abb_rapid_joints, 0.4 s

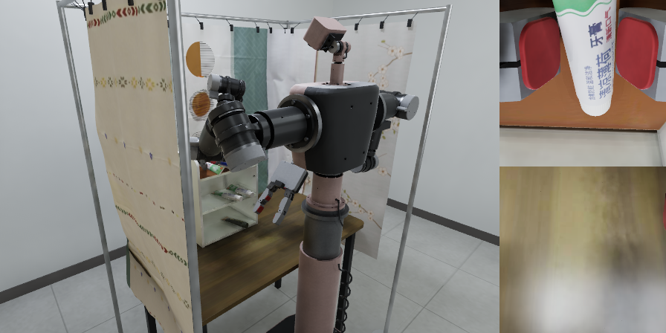R joints -86 97 90 -97 35 98 -85, 298 5 122, 0 66 -75, 100 0 1, 106. L joints -143 -105 -68 96 8 -120 -25, 519 155 334, 54 2 -84, -2 100 0, 24. Camera -596 848 805, 72 -60 -34, -64 -77 0
T_ROB_R: MoveAbsJ [-86.4,96.6,89.6,-97.4,34.7,98.5,-85.1], vmax, fine, tool0;
T_ROB_R: g_MoveTo 105.6;
T_ROB_L: MoveAbsJ [-143.2,-105.5,-68.3,95.6,7.8,-120.3,-24.6], vmax, fine, tool0;
T_ROB_L: g_MoveTo 24.1;

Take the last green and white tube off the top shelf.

T_ROB_R: g_MoveTo 106.0;
T_ROB_L: MoveAbsJ [-144.8,-105.9,-68.9,94.8,7.8,-121.2,-24.3], vmax, fine, tool0;
T_ROB_L: g_MoveTo 24.0;
